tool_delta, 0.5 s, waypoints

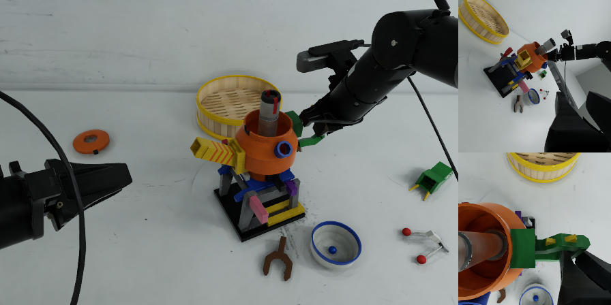R 166 342 445, -17 89 42, 91 -2 41, 14. L -116 246 229, 75 23 61, 53 -76 -36, 31. Camera 515, 1 67 74, 100 -1 0

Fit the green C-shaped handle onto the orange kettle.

R503499506501538499486 L500500500500500500501
